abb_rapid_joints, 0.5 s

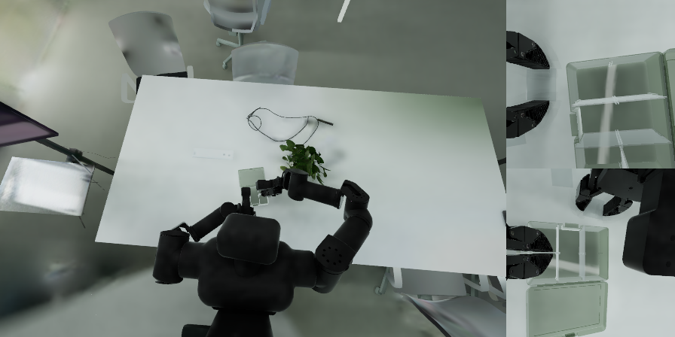R joints -61 -41 100 -102 -22 33 34, 330 -54 87, -8 40 -91, 98 20 0, 2. L joints -5 20 -50 -97 97 34 80, 203 32 25, 0 0 -100, 10 -100 0, 47. Camera 67 -8 1360, 31 2 -95, 7 -100 0
T_ROB_R: MoveAbsJ [-60.8,-40.5,100.0,-101.6,-21.7,33.3,33.7], vmax, fine, tool0;
T_ROB_R: g_MoveTo 1.7;
T_ROB_L: MoveAbsJ [-4.8,20.3,-49.6,-97.1,97.0,34.5,79.9], vmax, fine, tool0;
T_ROB_L: g_MoveTo 47.4;

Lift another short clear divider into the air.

T_ROB_R: MoveAbsJ [-59.9,-39.9,100.3,-99.6,-21.2,31.8,33.5], vmax, fine, tool0;
T_ROB_R: g_MoveTo 0.0;
T_ROB_L: MoveAbsJ [-3.6,21.9,-49.5,-103.6,97.2,34.3,83.3], vmax, fine, tool0;
T_ROB_L: g_MoveTo 36.8;
